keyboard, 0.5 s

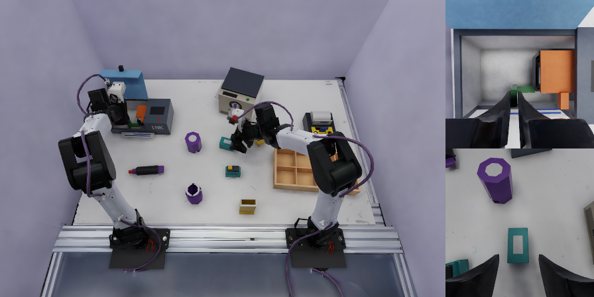R 36 891 511, -81 54 25, 30 1 95, 62. L -402 880 613, 2 70 72, 100 0 -3, 10. Camera 957, -1 88 47, 100 1 0

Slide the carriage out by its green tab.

R> x1 L> a26 w1 x6
